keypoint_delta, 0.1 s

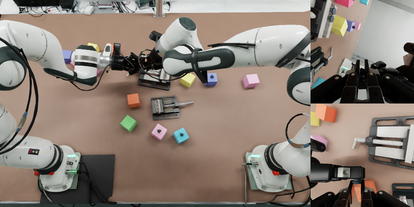R -57 836 511, -48 88 1, 87 47 -11, 16. L -60 847 535, 99 17 -1, 16 -93 33, 11. Camera 1035, -1 93 36, 100 1 0

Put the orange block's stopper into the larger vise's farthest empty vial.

R500500500487493501513507498 L500499501499504497501496500
